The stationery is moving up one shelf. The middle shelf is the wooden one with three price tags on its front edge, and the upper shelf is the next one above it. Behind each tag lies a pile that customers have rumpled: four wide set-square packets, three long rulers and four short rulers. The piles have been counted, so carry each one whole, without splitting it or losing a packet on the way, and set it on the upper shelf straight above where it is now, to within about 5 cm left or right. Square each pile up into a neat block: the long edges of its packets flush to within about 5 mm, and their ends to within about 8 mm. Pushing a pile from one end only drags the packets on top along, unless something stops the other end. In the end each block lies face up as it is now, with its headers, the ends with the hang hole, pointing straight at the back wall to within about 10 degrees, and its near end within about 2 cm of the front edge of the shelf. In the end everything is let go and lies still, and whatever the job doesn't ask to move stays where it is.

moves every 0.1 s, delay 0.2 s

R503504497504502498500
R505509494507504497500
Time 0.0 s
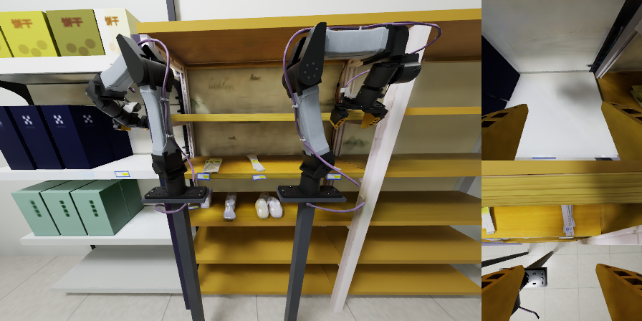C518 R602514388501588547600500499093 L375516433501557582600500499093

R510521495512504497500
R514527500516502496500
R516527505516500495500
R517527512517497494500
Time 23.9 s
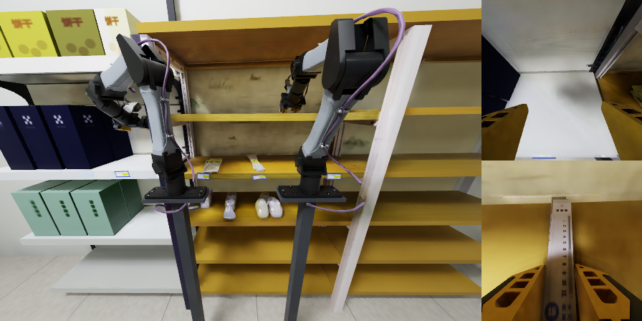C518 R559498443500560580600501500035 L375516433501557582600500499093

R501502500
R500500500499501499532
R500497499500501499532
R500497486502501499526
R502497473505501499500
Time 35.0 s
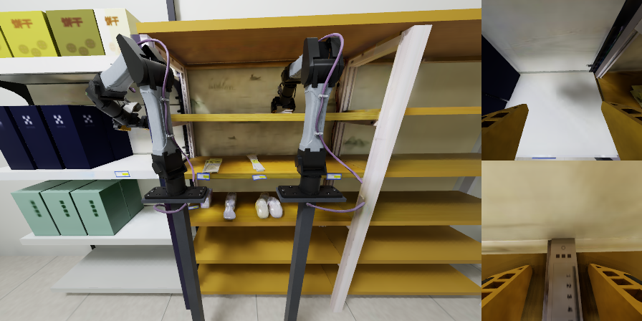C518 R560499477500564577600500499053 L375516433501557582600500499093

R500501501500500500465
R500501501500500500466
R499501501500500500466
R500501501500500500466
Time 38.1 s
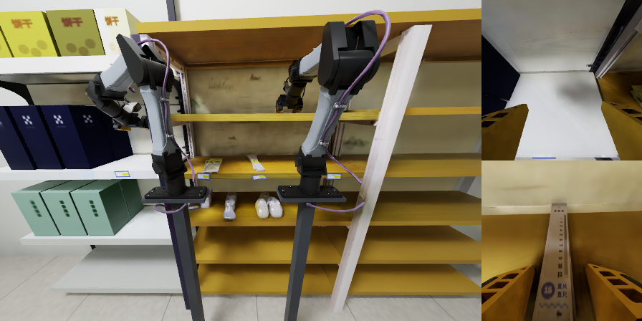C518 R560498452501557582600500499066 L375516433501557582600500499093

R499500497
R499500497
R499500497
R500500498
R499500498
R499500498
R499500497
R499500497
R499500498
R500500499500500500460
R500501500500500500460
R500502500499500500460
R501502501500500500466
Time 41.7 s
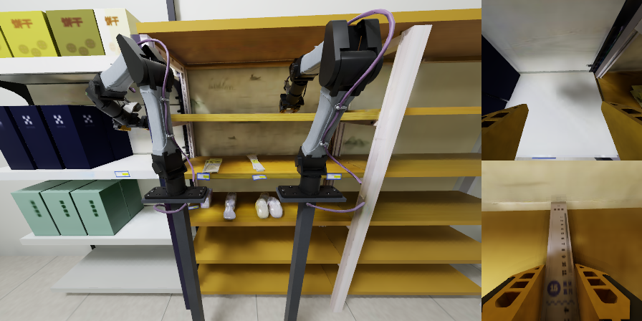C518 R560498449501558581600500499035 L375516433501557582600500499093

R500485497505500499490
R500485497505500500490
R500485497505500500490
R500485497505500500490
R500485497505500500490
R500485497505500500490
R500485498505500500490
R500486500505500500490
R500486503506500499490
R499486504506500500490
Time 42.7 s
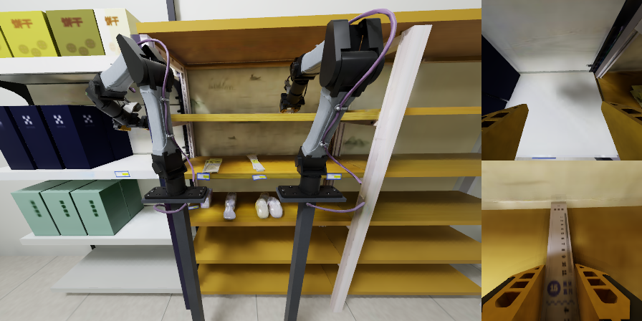C518 R560498447501559581600500499035 L375516433501557582600500499093

R499486504506500500490
R499487504506500500490
R499486504506500499490
R499486504506500500490
R500486504506500500490
R499486504506500499490
R499486504506500500490
R500486504506500500490
R499486504506500499490
R499486504506500500490
R499486504506500500490
R500486504506500500490
R499486504506500500490
R499486504506500500490
R499486504506500500490
R499486504506500499490
R499486504506500500490
R499487504506500500490
R500487504506500500490
R500487504506500500490
R499488504505500500490
R499488505505500500490
R500488505505500500490
R500488505505500500490
R499488505505500500490
R499488505505500500490
R500488505505500500490
R500488505505500500490
R499488505505500500490
R499488505505500500490
R499488505505500500490
R500488505505500500490
R500488505505500500490
R499488505505500500490
R499488505505500500490
R500488505505500500490
R500488505505500500490
R499488505505500500490
R499488504505500500490
R500488505505500500490
R500488505505500500490
R499488505505500500490
R500488505505500500490
R500488505505500500490
R499488505505500500490
R499488505505500500490
R500488505505500500490
R500488505505500500490
R500488505505500500490
R499488505505500500490
R499488505505500500490
R500488504505500500490
R500489504505500500490
R499488505505500500490
R499488505505500500490
R500489505505500500490
R500488505505500500490
R500488504505500500490
R499488504505500500490
R499488505505500500490
R500488505505500500490
R500489505505500500490
R499488504505500500490
R499488504505500500490
R500489505505500500490
R500488505505500500490
R499488504505500500490
R499488504505500500490
R500488505505500500490
R500489505505500500490
R500488504505500500490
R499488504505500500490
R500488505505500499490
R500489505505500500490
R500488504505500500490
R500488505505500500490
R499489505505500500490
R499488505505500500490
R500488504505500500490
R500488504505500500490
R499488504505500500490
R499489505505500500490
R500489505505500500490
R500488505505500500490
R499488504505500500490
R500489504505500500490
R500489505505500500490
R499488505505500500490
R499488505505500500490
R500488504505500500490
R500488504505500500490
R500488505505500500490
R499489505505500500490
R499488505505500500490
R500488505505500500490
R500489504505500500490
R499489504505500500490
R499489504505500500490
R500488505505500500490
R500489505505500500490
R499489505505500500490
R499488505505500500490
R500488504505500500490
R500488504505500500490
R499488505505500500490
R499489505505500500490
R500488504505500500490
R500488504505500500490
R499488505505500500490
R499489504505500500490
R500489504505500500490
R500489505505500500490
R500489504505500500490
R500488504505500500490
R499489504505500500490
R499489504505500500490
R500489505505500500490
R500488504505500500490
R499488504505500500490
R499489505505500500490
R500489505505500500490
R500489504505500500490
R499488504505500500490
R499488505505500500490
R500489505505500500490
R500488504505500500490
R499489505505500500490
R499488505505500500490
R500488504505500500490
R500488504505500500490
R500489504505500500490
R499489505505500500490
R499489505505500500490
R500489504505500500490
R500489504505500500490
R499489505505500500490
R499488505505500500490
R500488504505500500490
R500489504505500500490
R499489505505500500490
R499489504505500500490
R500488504505500500490
R500489505505500500490
R499489505505500500490
R499489504505500500490
R500489504505500500490
R500489504505500500490
R499489505505500500490
R499489504505500500490
R500489504505500500490
R500489505505500500490
R500489504505500500490
R500489504505500500490
R499489505505500500490
R499489505505500500490
R500489504505500500490
R500489504505500500490
R499489505505500500490
R499489504505500500490
R500489504505500500490
R500489504505500500490
R500489505505500500490
R499489505505500500490
R499489504505500500490
R500489504505500500490
R500489504505500500490
R499489505505500500490
R499489504505500500490
R500489504505500500490
R499489504505500500490
R499489505505500500490
R499489505505500500490
R500489504505500500490
R500489504505500500490
R499489505505500500490
R499489504505500500490
R500489504505500500490
R500488504505500500490
R500489505505500500490
R500489505505500500490
R499489504505500500490
R499489504505500500490
R499489504505500500490
R500489505505500500490
R500489505505500500490
R500489504505500500490
R500489504505500500490
R499489504505500500490
R500490504505500500490
R500490504504500500490
R500490504504500500490
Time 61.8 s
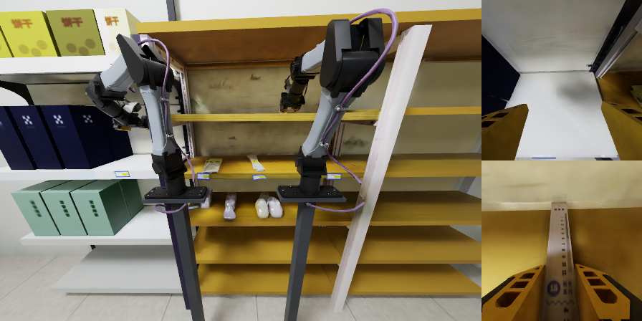C518 R560497447501557582600500499035 L375516433501557582600500499093

R500491504504500500490
R499491504504500500490
R499491504504500500490
R500491504504500500490
R500491504504500500490
R500491504504500500490
R500491504504500500490
R499491504504500500490
R499493509503500500490
R499496515
R500501515502500500490
R500505514
R500504511
R500507509501500500490
R500511507
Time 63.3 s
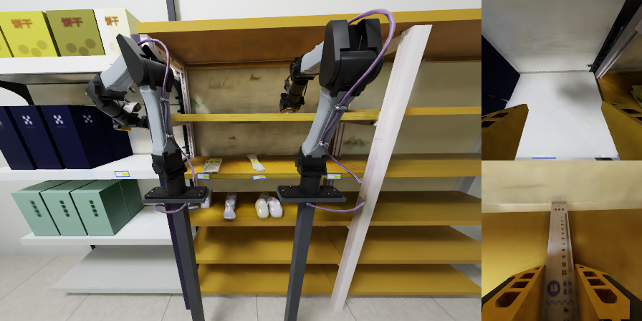C518 R560497449501557582600500499035 L375516433501557582600500499093

R500516506498500500490
R499516506
R499510506
R499505506
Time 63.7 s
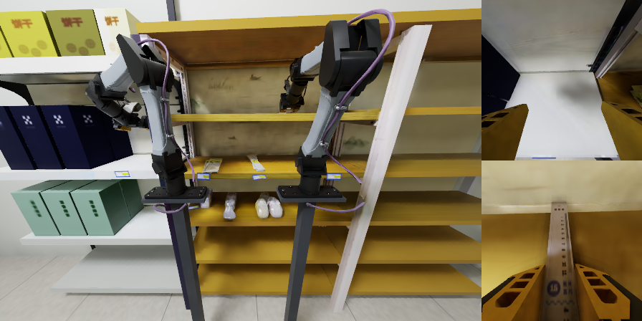C518 R560498449501557582600500499035 L375516433501557582600500499093

R500505506
R500504506
R500504505
R500504505
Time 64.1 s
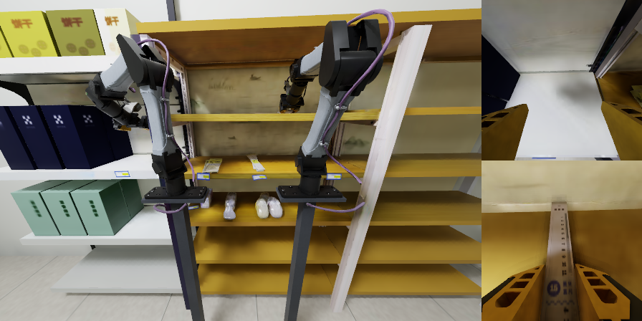C518 R560498450501557582600500499035 L375516433501557582600500499093

R500503505
R499503505
R499504505
R500504505
R500504505
R500503505
R499504505
R499503505
R499503505
R500502502500500500532
R501500500500500500532
R500500490501500500527
R499500480502500500500
R499502471503500500500
R499508469502500500500
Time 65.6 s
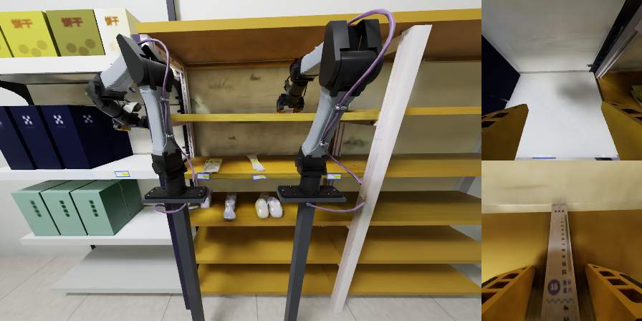C518 R560496448501554584600500499066 L375516433501557582600500499093

R500514473
R500517480497500500500
R500522485496500500500
R500526487495500500500
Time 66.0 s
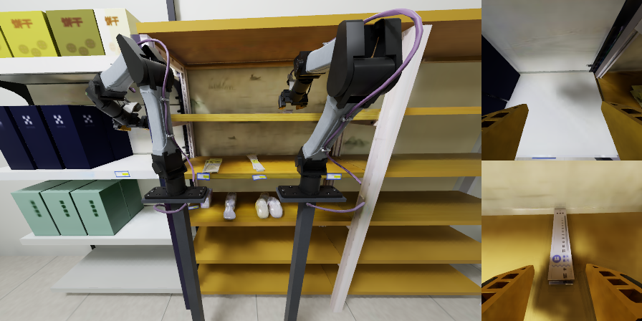C518 R560493439501548588600500499066 L375516433501557582600500499093

R501526489494500500500
R501522491495500500500
R501520493496500500500
R500516494495499500500
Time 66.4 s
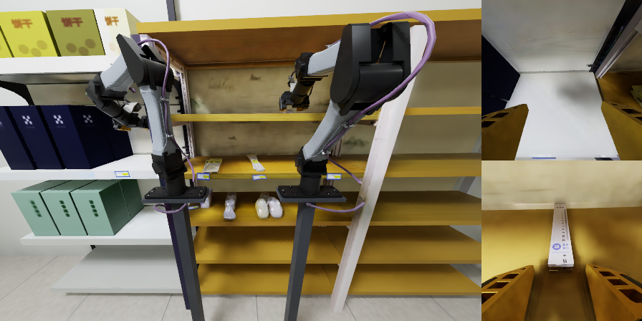C518 R560496435501548588600500499066 L375516433501557582600500499093

R500510497495499500500
R500509498495499500500
R499508499496499500500
R499507499496499500500
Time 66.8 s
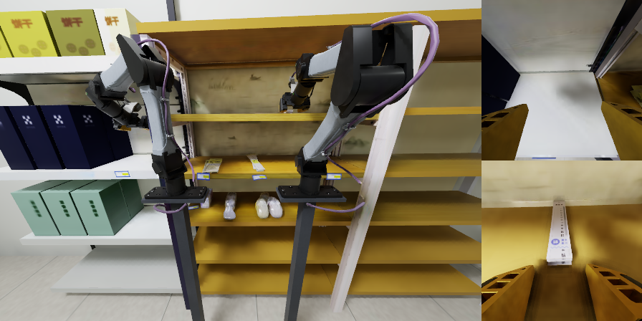C518 R560497434501549587600500498066 L375516433501557582600500499093

R499507500497499500500
R499506500497499500500
R499506500497499500500
R499506500497499500500
R499507500497499500500
R499506500497499500500
R499506500497499500500
R499506500497499500500
R499506500497499500500
R499506500497499500500
R499505500
R500503499
hold
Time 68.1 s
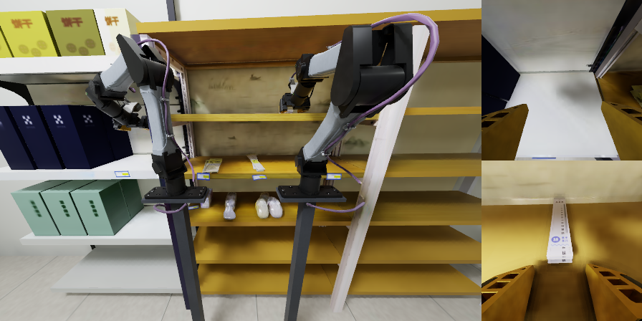C518 R560498434501550587600500499066 L375516433501557582600500499093

hold
hold
R500502500
R500502500
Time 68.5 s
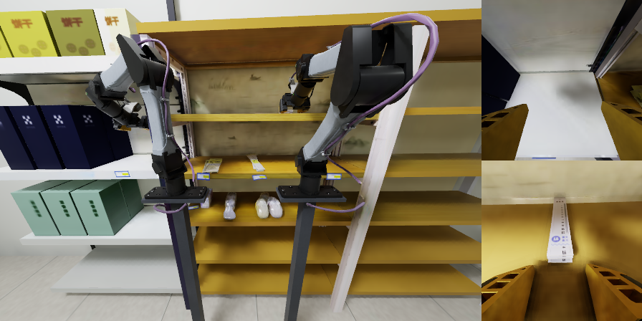C518 R560498434501550587600500499066 L375516433501557582600500499093

R500502499499500500460
R500502499499500500460
R500503499499501500460
R501502500499501500473
R501503507499501500486
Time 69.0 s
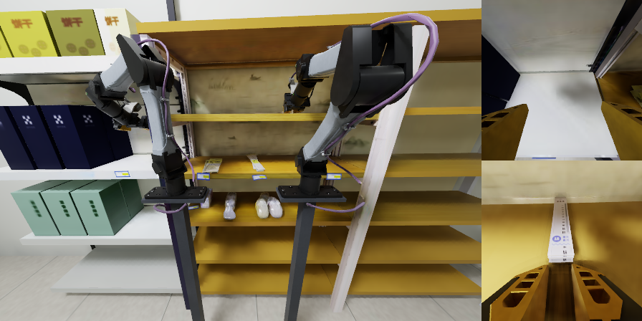C518 R560498433500550587600500500014 L375516433501557582600500499093

R501503513
R501503513
R501503515
R501503514
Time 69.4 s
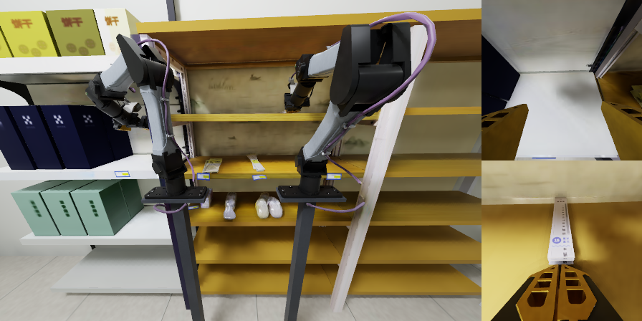C518 R560498436500550586600500500000 L375516433501557582600500499093

R501503515
R501503513
R501503511
R501503511
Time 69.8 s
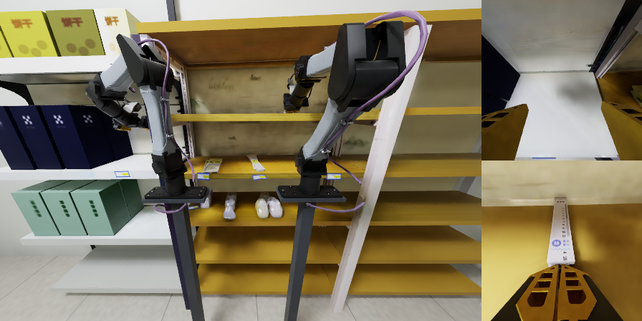C518 R560498438500551586600500500000 L375516433501557582600500499093

R501503511
R501503511
R501502508
R501502505
R501501502
R501501501
hold
R501502502
R501503502
R501503502
R501503502
R501503502
R501503502
R501503502
R501503502
R501502502
R500502502
R500502501
hold
R501501501
R500499496500501500540
R500497490500501500540
R501489497498501500540
R501482503495501500527
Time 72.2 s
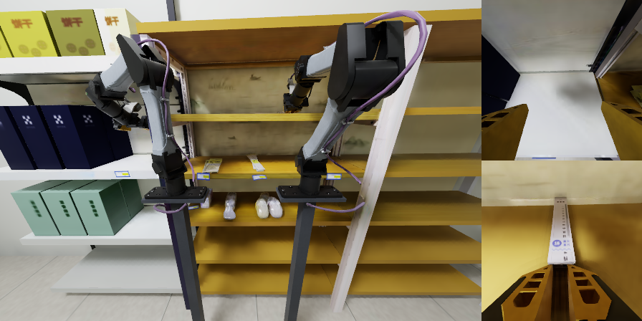C518 R560498437500551586600500500043 L375516433501557582600500499093

R501483519496501500518
R502490531498501500506
R502503530497501500500
R501507525
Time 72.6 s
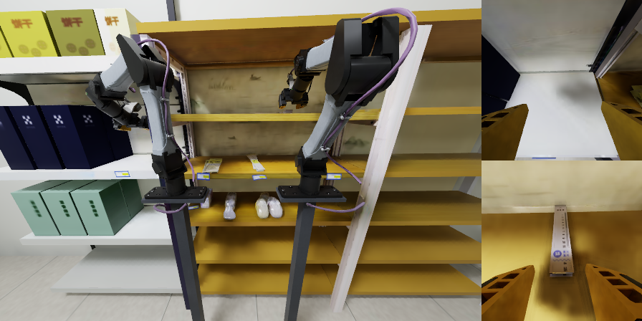C518 R560494442500554584600500500065 L375516433501557582600500499093

R501500519505501499500
R501501513505501500500
R501508510503501500500
R500512507
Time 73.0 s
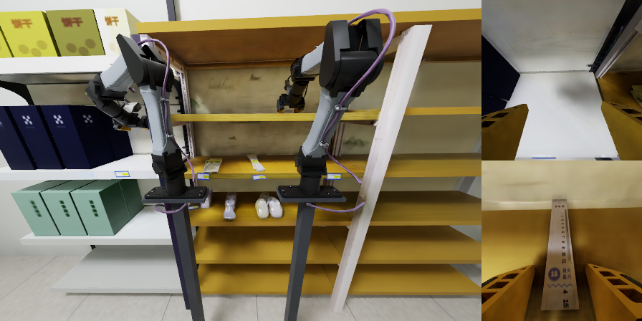C518 R561498449500556583600500500066 L375516433501557582600500499093

R500515505
R500516503
R500516500
R500516498496501500500
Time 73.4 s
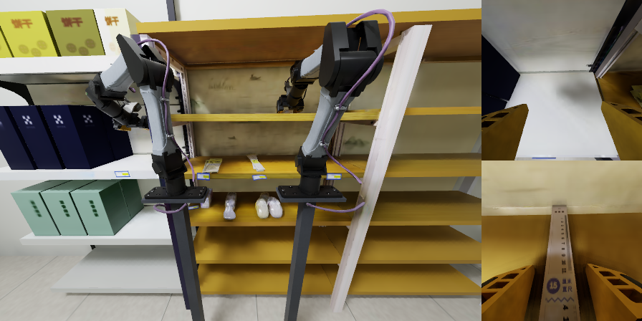C518 R561498451500552585600500500066 L375516433501557582600500499093

R500510497496501500500
R500503497496501500500
R500503496495501500500
R500503496495501500500
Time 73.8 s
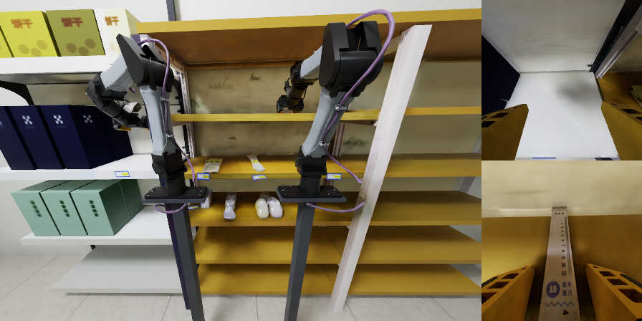C518 R561498452500552586600500500066 L375516433501557582600500499093

R500503496496501500500
R500503496497501500500
R500503496497501500500
R500503496497501500500
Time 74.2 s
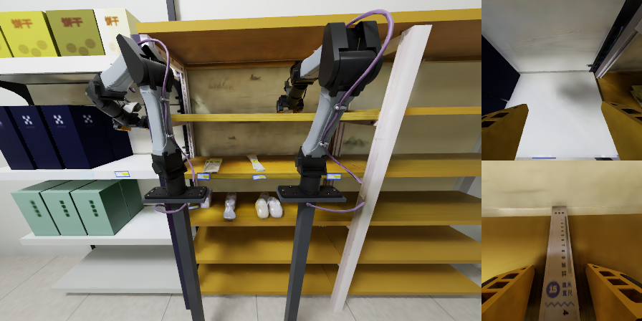C518 R561498452500553585600500500066 L375516433501557582600500499093

R500503496497501500500
R500503496497501500500
R500503496497501500500
R500503497497501500500
R500503497497501500500
R500503498
R499503499
R499503499
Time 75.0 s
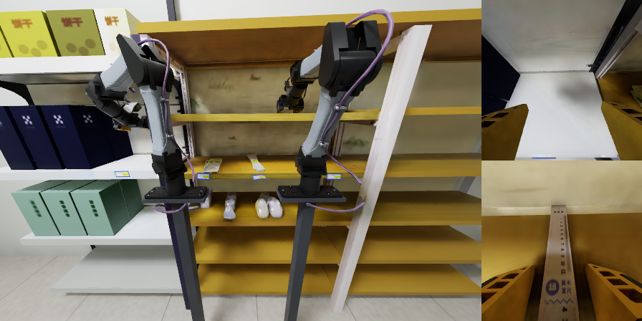C518 R561498451501554584600500499066 L375516433501557582600500499093

R499503499
R499503499
R499503499
R499503499
R499503499
R499503499
R499503499
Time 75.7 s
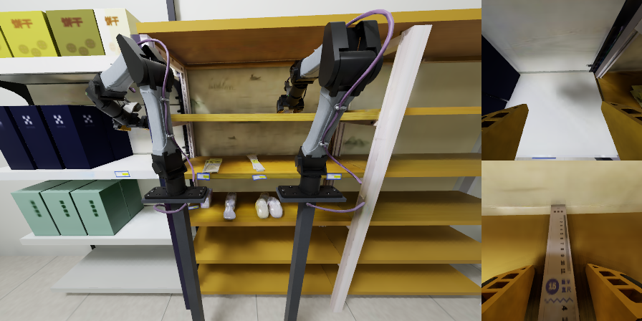C518 R561498451501554584600500499066 L375516433501557582600500499093

R499507500
R499509500
R500512501
R500513501
R500513501
R500513501
R500509500
R500505500
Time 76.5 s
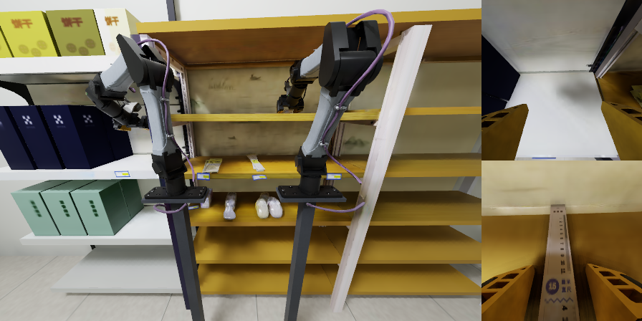C518 R561498451501554584600500498066 L375516433501557582600500499093

R500505499
R500505499
R500505499
R499505499
R500505500
R500505500
R500505499
R500505500
R500505500
R500505499
R500505499
R500505499
R500505500
R500504500498499500460
R500503500499499500460
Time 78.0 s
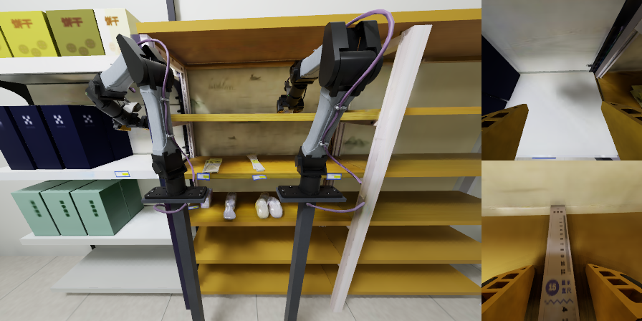C518 R561498451501554584600500498066 L375516433501557582600500499093

R500503500499500500460
R501504499499500499466
R501503499499500499466
R500504499499500500466
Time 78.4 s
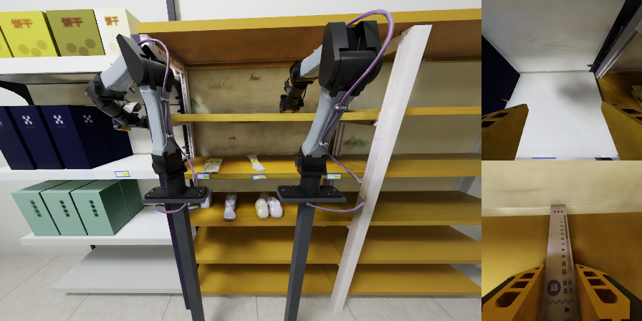C518 R561498451501554584600500499035 L375516433501557582600500499093

R500504499
R500504499
R500504499
R500504499
R500504499
R500504499
R500503499
R500503499
R500503499
R500503499
R500503499
R500495498500500500490
R500487498502500500490
R500478495504500500490
R500468492506500500490
R500468492506500500490
R500469493506500499490
R500469496507500499490
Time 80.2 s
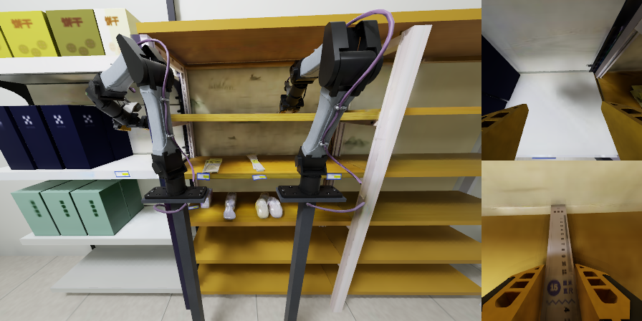C518 R561498450501555584600500499035 L375516433501557582600500499093

R501470498508500499490
R500470499508500500490
R500470499508500500490
R500470499508500500490
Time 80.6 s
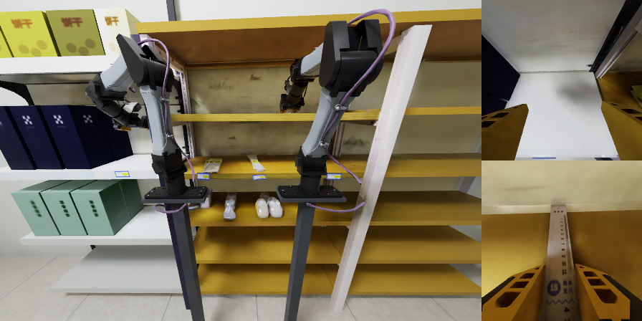C518 R561498449501556583600500499035 L375516433501557582600500499093

R500470499508500499490
R500470499508500499490
R500470499508500500490
R500470499508500500490
R500470499508500500490
R500470499508500499490
R500500500500500500490
R500500500
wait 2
R500492501503500500490
